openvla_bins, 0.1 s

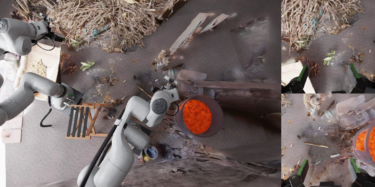R 151 -15 899, 21 -21 96, 88 46 -9, 91. L -581 -407 972, 23 -25 94, 88 47 -9, 91. Camera 1424, 0 -21 -98

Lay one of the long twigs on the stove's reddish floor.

126 125 133 128 128 128 143 128 128 128 128 128 128 255
